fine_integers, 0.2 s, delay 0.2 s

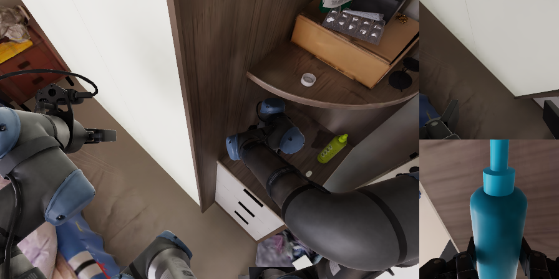R 419 -221 41, -39 -3 -92, 50 -85 -18, 45. L 376 291 415, 46 -1 -89, 1 -100 2, 88. Camera 73 -10 985, 46 1 -89, 1 -100 0
41936,-22080,4083,-28799,-8424,6061,4484,37579,29137,41514,30332,309,7423,8760

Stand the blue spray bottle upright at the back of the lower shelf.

47362,-27604,7074,-33254,-5893,692,511,37579,29138,41516,30332,309,7423,8760
